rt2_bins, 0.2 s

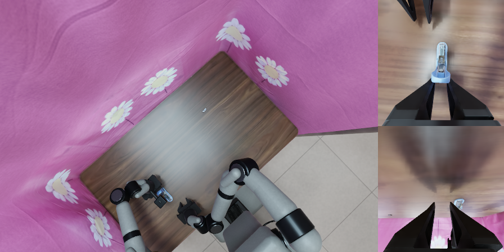R 245 122 39, 47 -3 -88, 7 100 0, 32. L 378 176 52, -43 -5 -90, -9 100 -1, 23. Camera 447 -86 1205, 5 -5 -100, -67 -75 0

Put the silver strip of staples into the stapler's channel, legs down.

0 134 108 131 129 131 111 169 128 128 128 128 128 128 194
